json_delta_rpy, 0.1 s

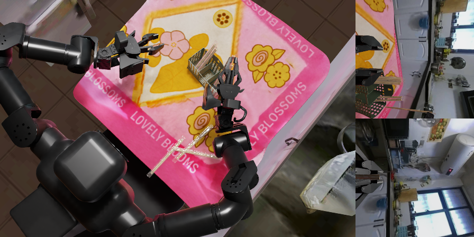R 616 -60 334, 81 53 25, 57 -82 -8, 9. L 519 210 237, 90 -37 -21, -37 -93 4, 36. Camera 196 -193 1473, 12 12 -99, 68 -74 0

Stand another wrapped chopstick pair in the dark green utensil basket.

{"right": {"position": {"x": -1.7, "y": -0.6, "z": -14.5}, "grip": 0.00}}
